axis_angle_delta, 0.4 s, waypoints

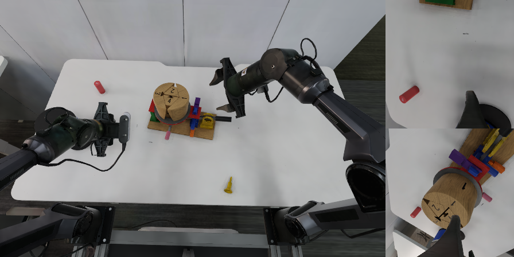R 341 -83 278, 26 46 -85, -87 -28 -41, 71. L 280 268 164, 46 1 -89, -89 3 -46, 47. Camera -12 3 765, 44 -2 -90, 0 -100 2

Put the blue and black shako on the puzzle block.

right rotation: -0.02 -0.96 -0.27 0.1
left position: -1.2 7.2 -0.5; rotation: 0.85 0.45 -0.26 21.1; gripper: 4.6
